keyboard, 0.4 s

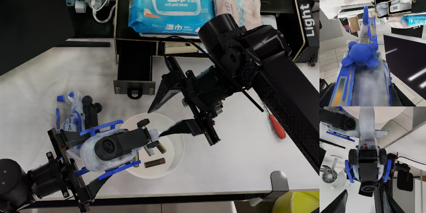R 28 607 278, -70 67 -23, 46 17 -87, 44. L -72 675 240, 89 2 46, -45 -17 88, 71. Camera 849, 4 89 45, 100 -5 0

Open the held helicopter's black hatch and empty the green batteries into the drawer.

R> a10 f17 s3 k1 j4 L> x41
